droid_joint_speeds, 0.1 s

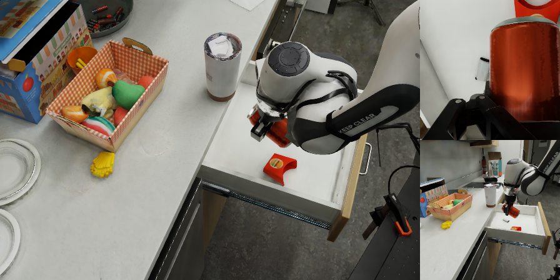R joints -9 14 1 -135 -36 157 22, 545 -93 186, 15 -25 -96, -1 97 -25, 66. Camera 274 493 1041, 35 -44 -83, -79 -62 0

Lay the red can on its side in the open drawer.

[-0.30, 0.24, 0.13, 0.26, 0.35, -0.36, -0.72, 0.25]
